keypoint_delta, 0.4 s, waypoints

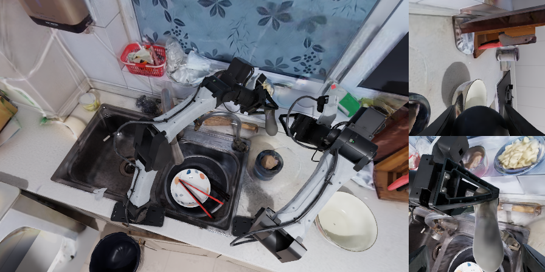R 270 524 377, -39 47 79, 86 50 12, 69. L 243 590 473, 90 43 -9, 40 -89 -23, 36. Camera 1065, 2 85 52, 100 -3 0

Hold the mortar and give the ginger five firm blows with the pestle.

R499493499493489499499496504 L493493504484539516510474486
